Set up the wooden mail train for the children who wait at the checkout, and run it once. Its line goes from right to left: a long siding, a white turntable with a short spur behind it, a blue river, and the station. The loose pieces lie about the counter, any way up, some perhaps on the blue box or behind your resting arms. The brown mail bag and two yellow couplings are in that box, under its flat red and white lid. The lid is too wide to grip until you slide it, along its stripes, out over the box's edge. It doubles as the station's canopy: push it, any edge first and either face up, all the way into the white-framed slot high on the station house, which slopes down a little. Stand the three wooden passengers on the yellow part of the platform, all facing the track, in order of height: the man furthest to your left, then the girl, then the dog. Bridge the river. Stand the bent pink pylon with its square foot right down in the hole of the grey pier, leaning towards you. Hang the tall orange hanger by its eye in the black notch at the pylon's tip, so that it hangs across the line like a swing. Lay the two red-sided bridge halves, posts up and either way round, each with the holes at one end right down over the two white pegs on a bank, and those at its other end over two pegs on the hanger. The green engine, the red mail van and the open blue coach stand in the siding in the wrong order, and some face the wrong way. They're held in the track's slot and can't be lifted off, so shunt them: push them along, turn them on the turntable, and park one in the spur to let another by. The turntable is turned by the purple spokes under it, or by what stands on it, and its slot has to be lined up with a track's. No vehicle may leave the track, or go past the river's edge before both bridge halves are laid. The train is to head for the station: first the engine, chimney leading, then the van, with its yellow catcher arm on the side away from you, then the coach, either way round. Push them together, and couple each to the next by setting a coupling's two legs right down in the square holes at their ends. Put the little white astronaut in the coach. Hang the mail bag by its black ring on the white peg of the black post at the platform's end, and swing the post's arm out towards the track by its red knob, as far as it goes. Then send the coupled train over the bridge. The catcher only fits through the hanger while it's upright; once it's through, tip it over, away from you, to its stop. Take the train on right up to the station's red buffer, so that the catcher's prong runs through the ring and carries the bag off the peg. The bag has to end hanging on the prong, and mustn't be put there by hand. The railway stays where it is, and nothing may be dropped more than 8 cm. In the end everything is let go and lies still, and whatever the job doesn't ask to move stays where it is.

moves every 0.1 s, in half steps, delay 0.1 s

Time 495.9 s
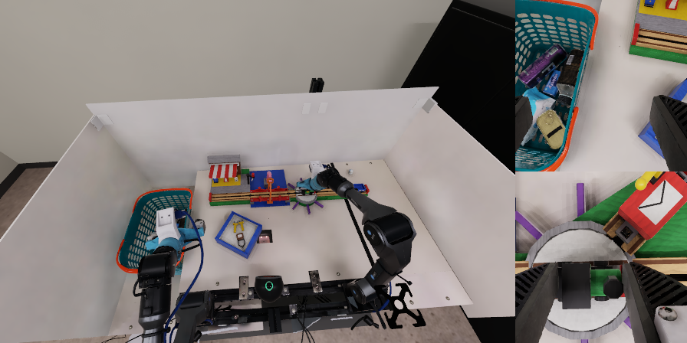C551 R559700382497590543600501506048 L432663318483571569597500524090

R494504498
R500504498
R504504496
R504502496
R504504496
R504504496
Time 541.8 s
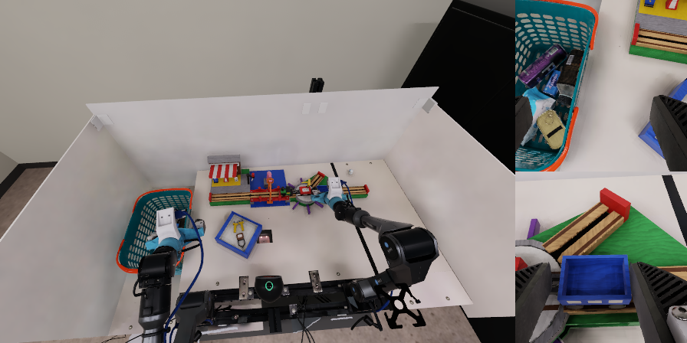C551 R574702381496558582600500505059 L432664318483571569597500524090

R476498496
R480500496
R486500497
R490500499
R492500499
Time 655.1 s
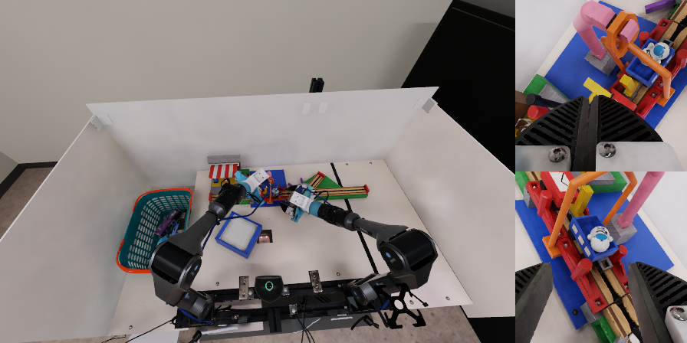C551 R527694365437548561547460579062 L497682373532571562561535429000

R499494482488500553510 L502494502
R499494482486500553514 L500494500
R499492482486500553510 L500496500
R499490482486502551514
R501490482486502551510
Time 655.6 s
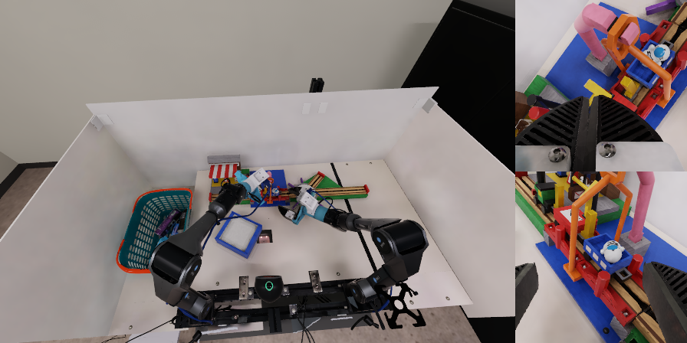C551 R526693362424529558557487581085 L497681373531571563561535429000

R503492488489502535505
R504494494494502520500
R506496496499502508500
R506500496
R508502497
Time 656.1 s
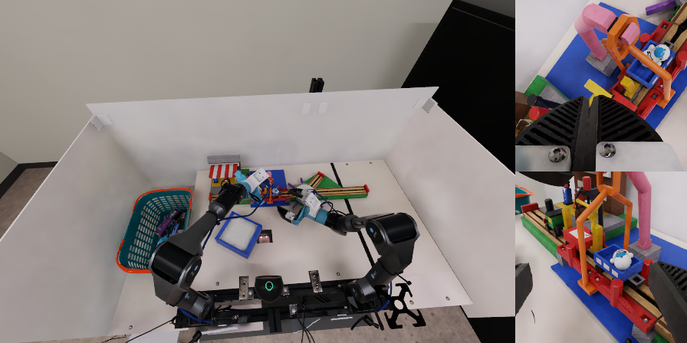C551 R525692361421521557558499581089 L497681373532571563561535429000

R506502494
R506502496
hold
hold
hold
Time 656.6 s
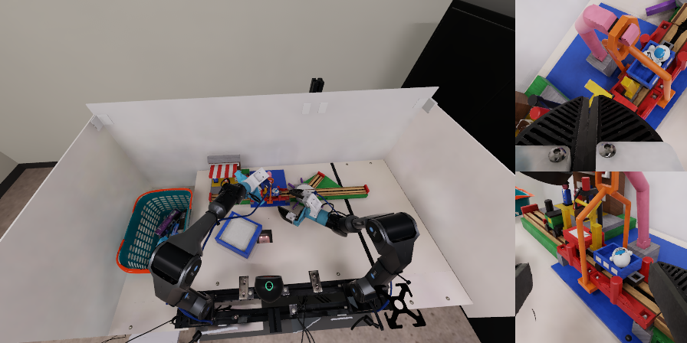C551 R526692361421520558559499581089 L497681373532571563561535429000

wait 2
L503508508
L507516515
L510522521
L512528525
L512532525
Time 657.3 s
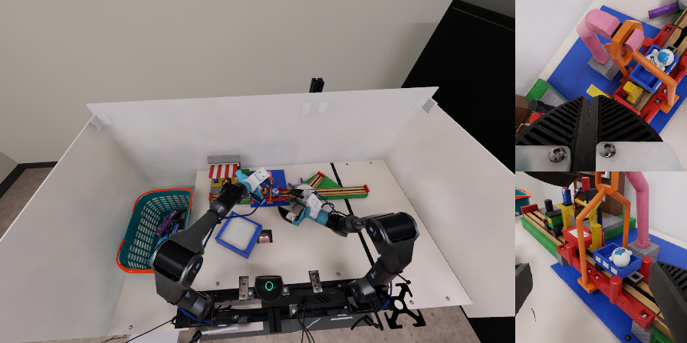C551 R526692361421520558559499581089 L498682375532570564562536430000

L512532525
L508528523
L504526520
L502520520
L498518522
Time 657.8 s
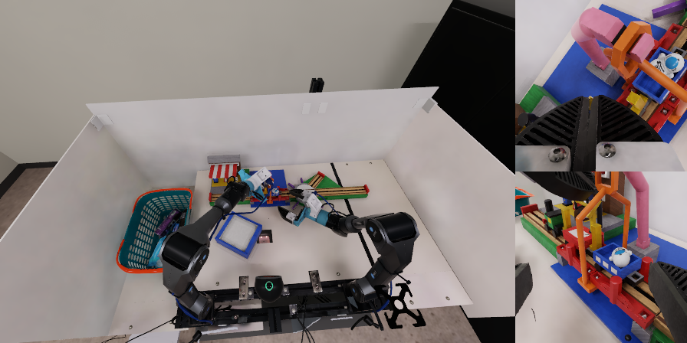C551 R526692361421520558559499581089 L500687379532571563560536429000

L498514524
L496514524
L496514524
L496516524
L496518522
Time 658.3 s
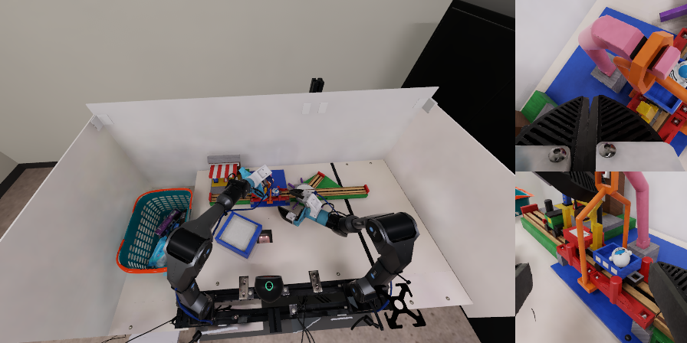C551 R526692361421520558559499581089 L501687384532570564560537429000

L494520520
L495520514
L495522514
L495524514
L495522514
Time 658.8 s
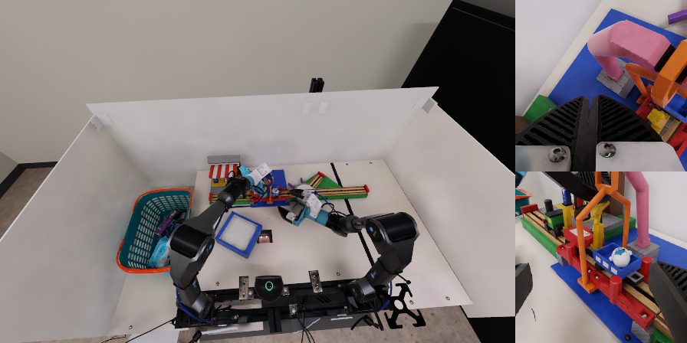C551 R526692361421520558559499581089 L500689387532570564560537429000

L495522512
L495522512
L495522508
L496520506
L496518502
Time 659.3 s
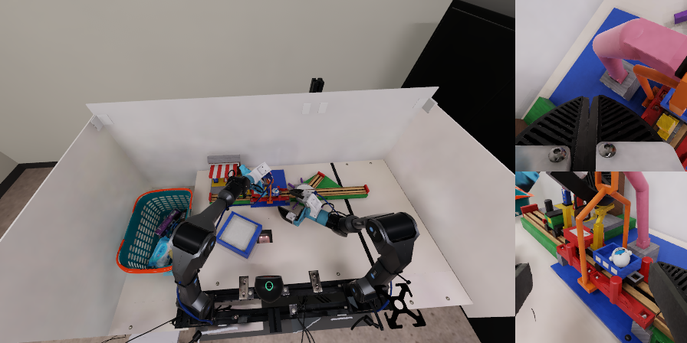C551 R526692361421520558559499581089 L500690388532570564560537429000

L496516502
L496516502
L496516502
L498514500
L498510500
L498506498
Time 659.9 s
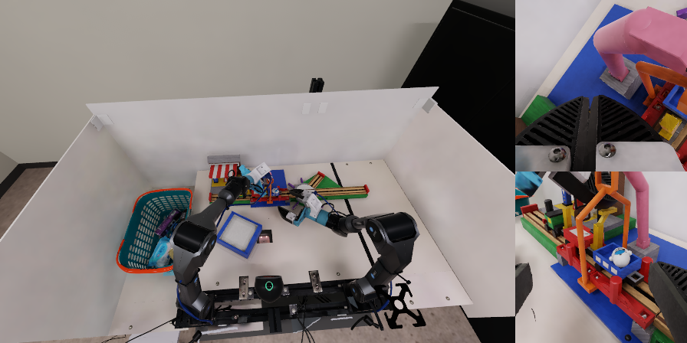C551 R526692361421520558559499581089 L500691389532571563561536429000

hold
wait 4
L500490496
L499476492
L486456473500498500514
L476436454500496498507
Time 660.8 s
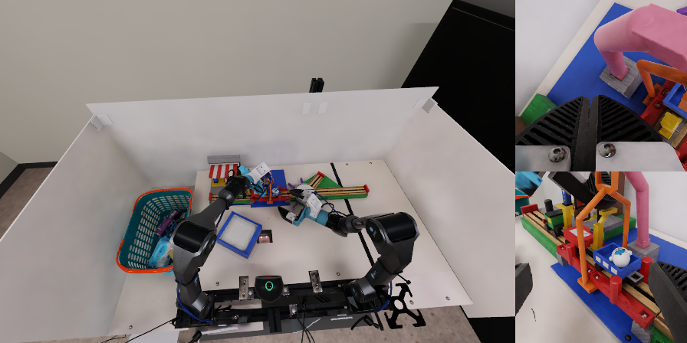C551 R526692361421520558559499581089 L499691388532571563561535429002

L466420451503480490517
L459418455503466484513
L457424459506458478526
L459430459506458476519
L463448461507464468521
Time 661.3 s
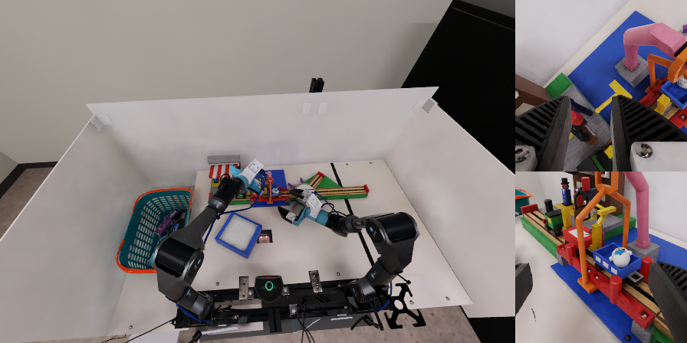C551 R526692361421520558559499581089 L491675379524567570578529445037

L465462465505470462513
L470484470505474456513
L472496474506476454507
L474514476510476453506
L474526478512476451500
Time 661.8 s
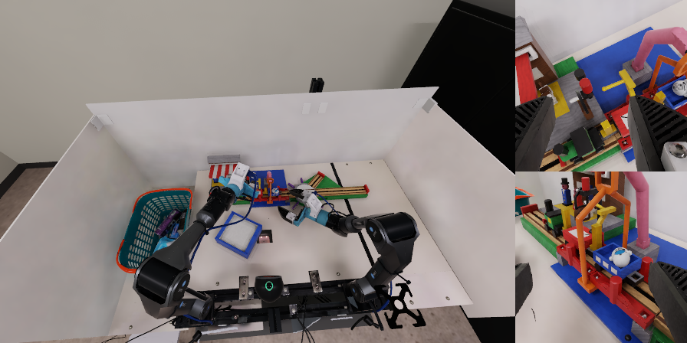C551 R526692361421520558559499581089 L484675372527560576592507462055

L472540480513472459500
L469548484512468469500
L477530490512474481500
L479526492510474495500
L483528491508474503500
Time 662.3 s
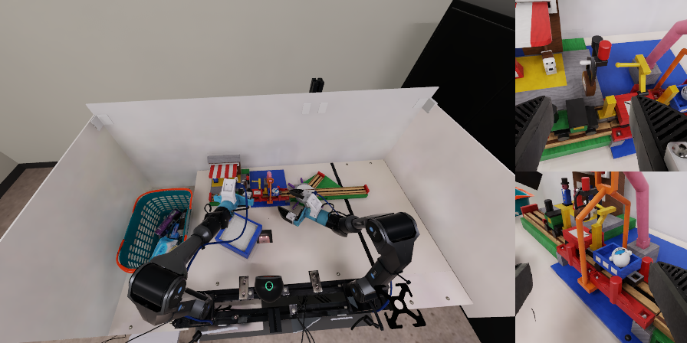C551 R526692361421520558559499581089 L479685368522550584598488482057

L483534489506476506500
L483532489504478506500
L485526493501482508500
L489520493501486510500
L491516493501488512500
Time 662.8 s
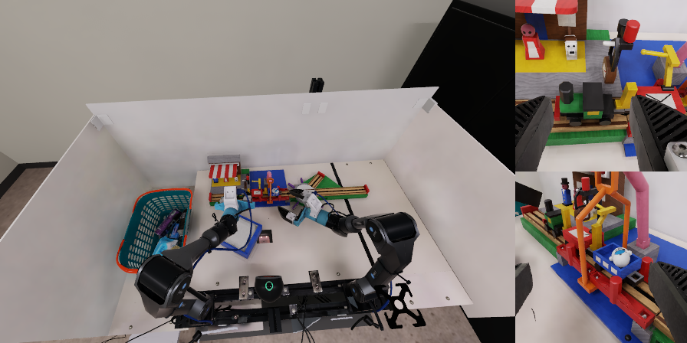C551 R526692361421520558559499581089 L476691367507550586600492497057

L492514493499488512500
L492514493499490512500
L494514496499490510500
L496508498501492508500
L500502500502494506500
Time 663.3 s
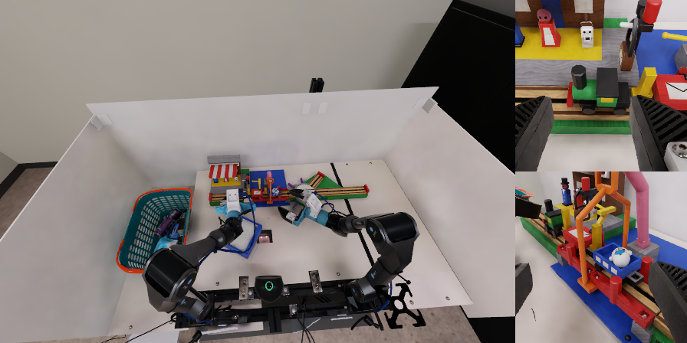C551 R526692361421520558559499581089 L474696365497552585600498505057

L502496500
L504492502
L506488504
L506488504
L508488505
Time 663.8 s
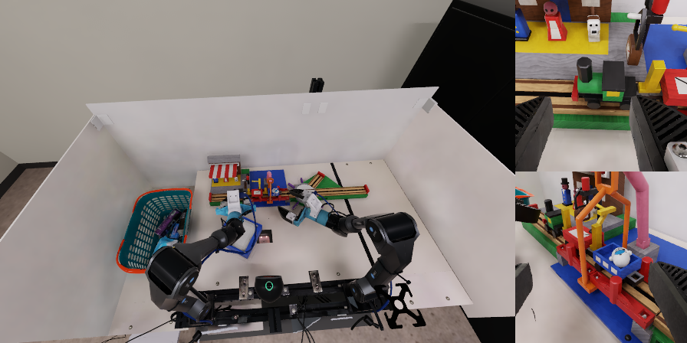C551 R526692361421520558559499581089 L473696365494552585600500507057

L506490504
L504492504
L502496502
hold
hold
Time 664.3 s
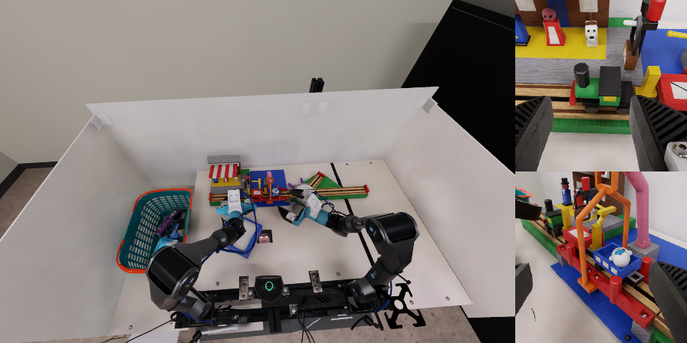C551 R526692361421520558559499581089 L474695365494551586600500506057

hold
L501508518
L499516536502502500500
L497520540
L495520534
L496518528
L496520526
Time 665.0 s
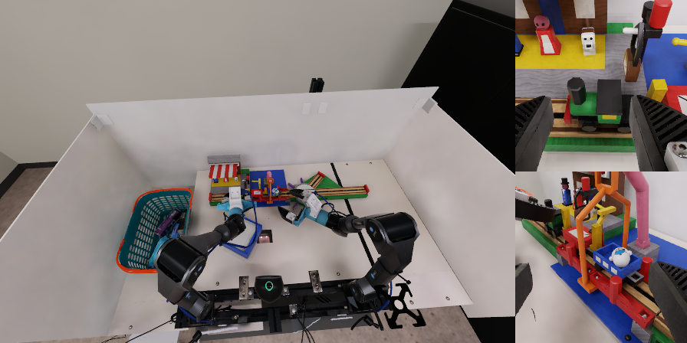C551 R526692361421520558559499581089 L474698372495549587600502505057

L491516515
L484512505
L474508498
L466508495
L459510491
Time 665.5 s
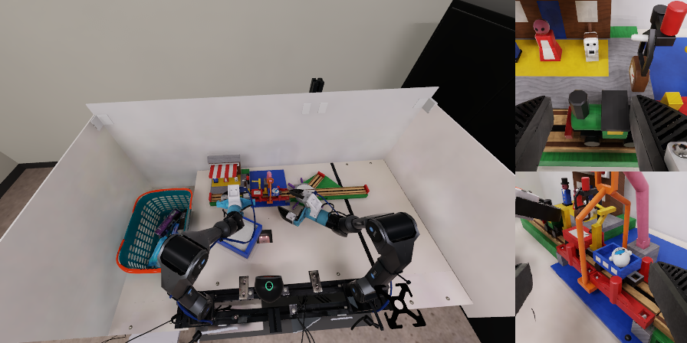C551 R526692361421520558559499581089 L471699375495549587600501504057

L451510490
L447510488
L445510488
L449510488
L451512488
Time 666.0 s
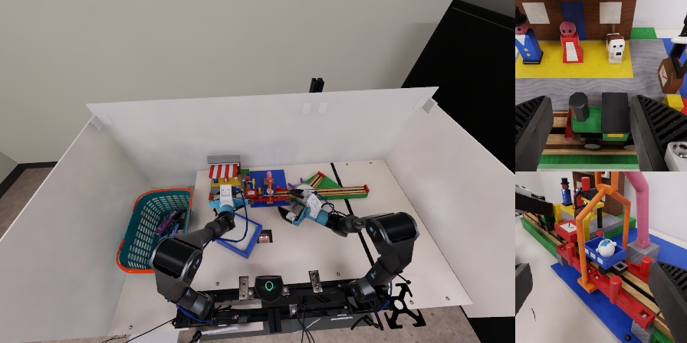C551 R526692361421520558559499581089 L463698375496549587600501504057

L457512487
L459512487
L461512485
L461514485
L461514485
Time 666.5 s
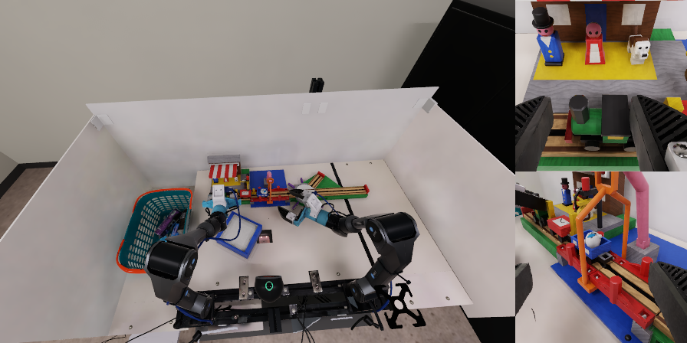C551 R526692361421520558559499581089 L457698375496549587600501504057

L463514485496496498500
L463512485496496498500
L463512485494498498500
L471512486494498498500
L475512486494496498500
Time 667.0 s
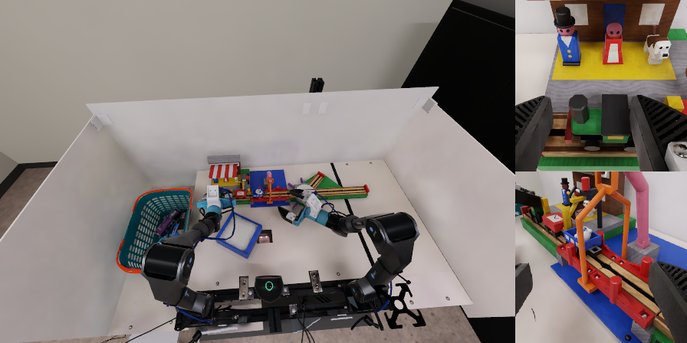C551 R526692361421520558559499581089 L451698374496548587600501503057

L475512486494496498500
L473512486496496498500
L473514486496496498500
L475514486494496498500
L473512486496496498500
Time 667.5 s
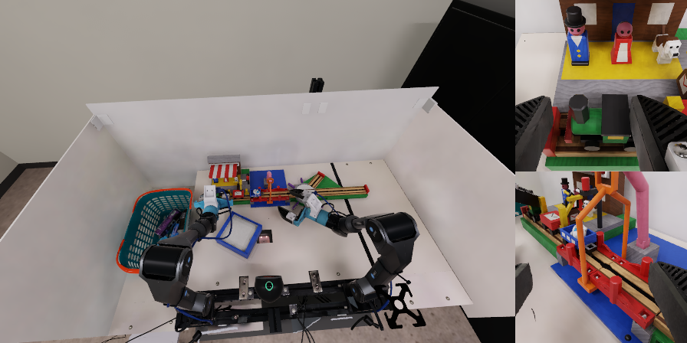C551 R526692361421520558559499581089 L449698374497549587600501503058

L477512486496496498500
L483512487494496498500
L487510487494496498500
L487512487494496498500
L487510487496496498500
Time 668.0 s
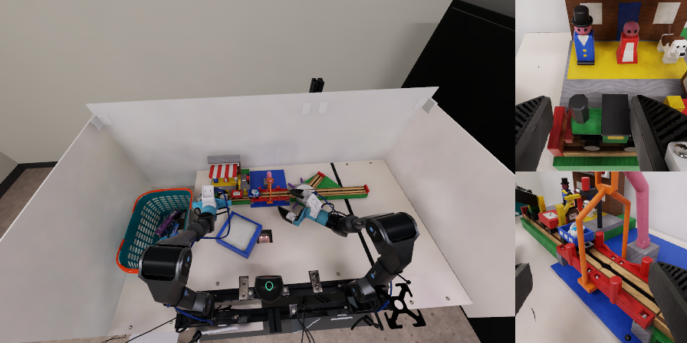C551 R526692361421520558559499581089 L447699374497549587600501503058

L487510487496496498500
L491510487
L495510492
L494510494
L496508494
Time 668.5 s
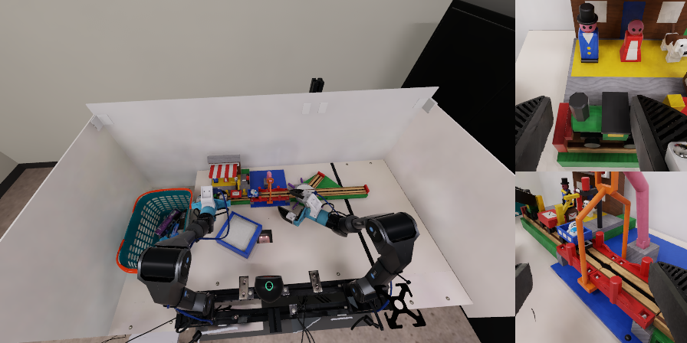C551 R526692361421520558559499581089 L446699373496549587600500504058

L496508496
L496508496
L496506498
L496506498
L498506498
L498506498
L498506498
L498506498
L498506498
L498504498
L498504498
L498504498
L498504498
L498504498
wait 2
L504502500
L508502501
L509496487
L510488473
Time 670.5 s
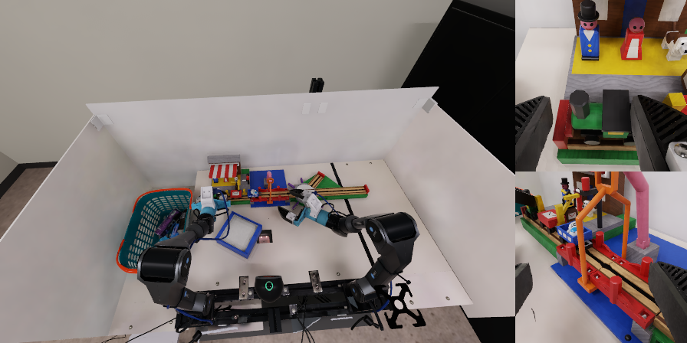C551 R526692361421520558559499581090 L446699372495550587600499506058

L510468449
L511446435
L513408435504502502500
L514388451508502503500
L522390472512508503500
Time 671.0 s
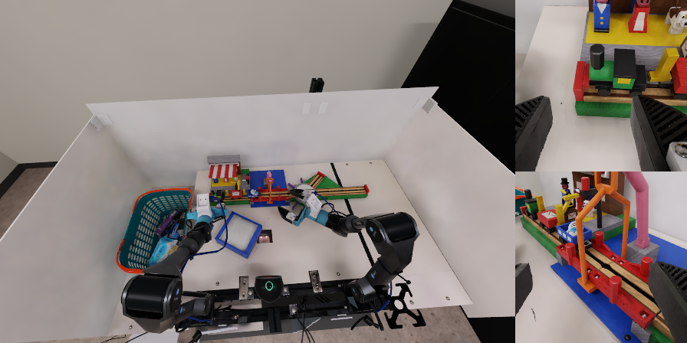C551 R526692361421520558559499581090 L445695358493555583600500508059

L525418494512508501500
L523438510514508501500
L519450518514506503500
L517452519514506503500
L517452519514506503500
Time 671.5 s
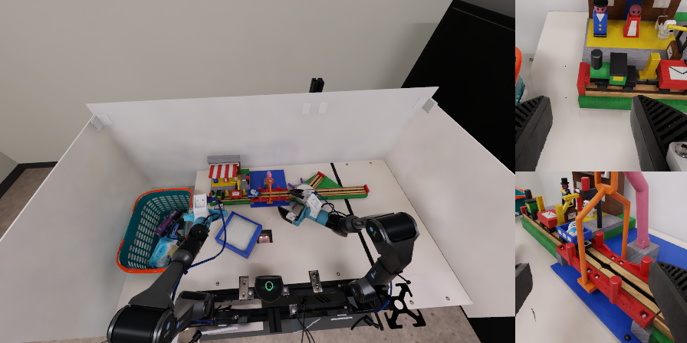C551 R526692361421520558559499581090 L446689354494556583600499508059

L517452519514506503500
L513460517512504503500
L505476510508502503500
L500488506
L496494502
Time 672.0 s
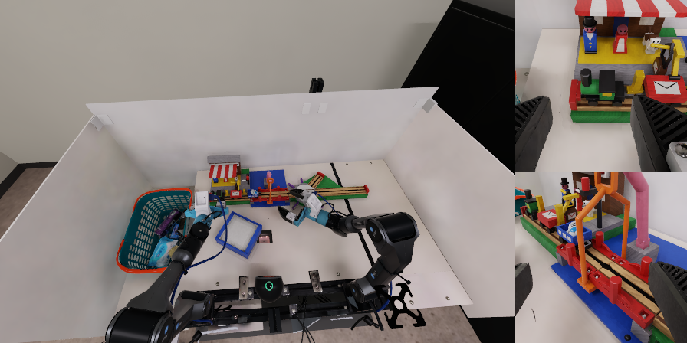C551 R526692361421520558559499581090 L448684356497552586600500504059

L496494502
hold
hold
hold
hold
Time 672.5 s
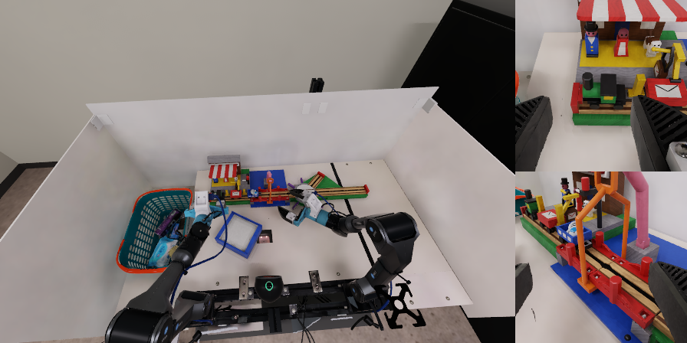C551 R526692361421520558559499581090 L448683356496551586600500505059

hold
hold
hold
hold
hold
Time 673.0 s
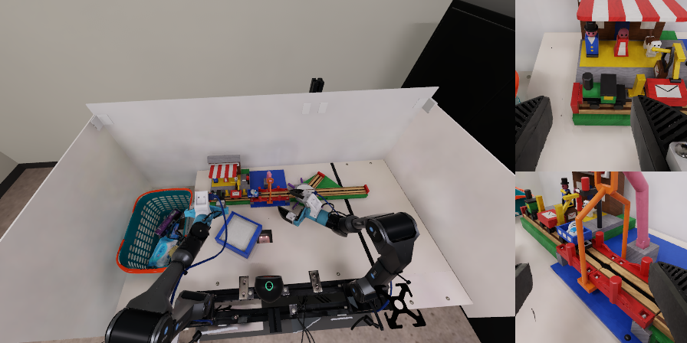C551 R526692361421520558559499581090 L448683356496551586600500505059

hold
hold
hold
hold
hold
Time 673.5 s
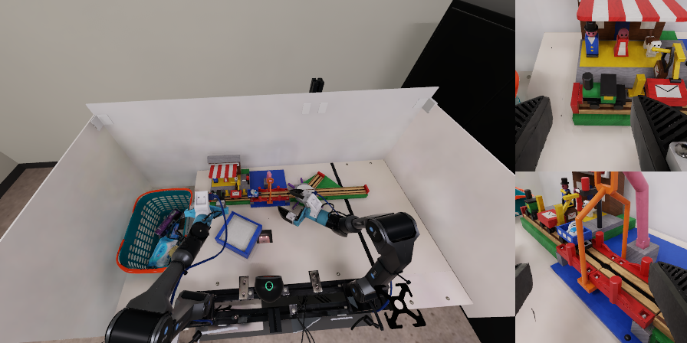C551 R526692361421520558559499581090 L448683356496551586600500505059

done
